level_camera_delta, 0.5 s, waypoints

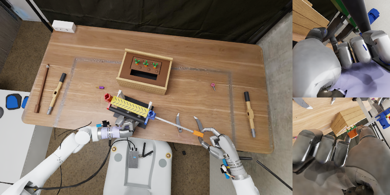R 252 720 18, -78 51 36, -43 -2 -90, 17, tips -60 -147 228, -57 -173 229, -30 -142 132, -10 -145 128, 10 -152 121. L -56 780 145, 44 -26 86, 88 -4 -47, 5, tips -49 165 210, -50 180 213, -24 158 120, -4 160 116, 15 166 107. Camera 882, 0 96 27, 100 0 0

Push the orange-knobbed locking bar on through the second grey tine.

R500500500500500500483r500500500l500500500 L501484500500500500495t500500500i500500500r500500500
